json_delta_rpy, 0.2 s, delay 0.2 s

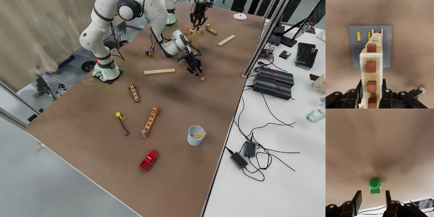R 651 -212 54, 71 -10 -69, 25 96 11, 46. L 492 23 265, -2 -17 -98, 100 -8 0, 32. Camera 850 -1135 850, -29 50 -82, 87 49 -1

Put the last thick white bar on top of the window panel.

{"right": {"position": {"x": 14.9, "y": -2.2, "z": -12.7}, "rotation": {"roll": -5.2, "pitch": 1.6, "yaw": -0.3}, "grip": 0.53}, "left": {"position": {"x": 0.9, "y": 0.5, "z": -5.7}, "rotation": {"roll": -0.1, "pitch": 0.0, "yaw": -0.1}, "grip": 0.00}}
